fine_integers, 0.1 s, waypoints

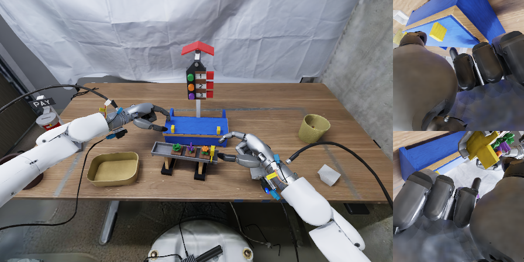R 402 -49 151, 14 88 -46, -99 15 0, 41, tips -73 -140 220, -71 -191 221, -31 -144 124, -10 -148 122, 4 -150 110. L 543 155 115, -7 -74 -67, 100 -3 -8, 44, tips -55 135 228, -53 190 229, -23 143 133, -4 147 129, 10 155 118. Camera 42 15 612, 69 3 -73, 3 -100 -1
40222,-4871,15088,-14149,16428,8541,4105,-7290,-13987,22038,-7148,-19081,22149,-3142,-14393,12391,-992,-14803,12156,447,-14952,11034,54250,15546,11492,17455,17597,-8531,4407,-5501,13459,22767,-5334,18963,22889,-2276,14340,13305,-372,14741,12937,1047,15455,11754

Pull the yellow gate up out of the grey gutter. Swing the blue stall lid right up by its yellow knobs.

40689,-3864,14580,-14249,16590,8410,4422,-7270,-14029,22033,-7123,-19020,22141,-3139,-14387,12402,-992,-14803,12156,447,-14952,11034,54305,15553,11390,17404,17544,-8564,4380,-5503,13458,22767,-5334,18965,22889,-2277,14342,13300,-372,14741,12937,1045,15458,11751
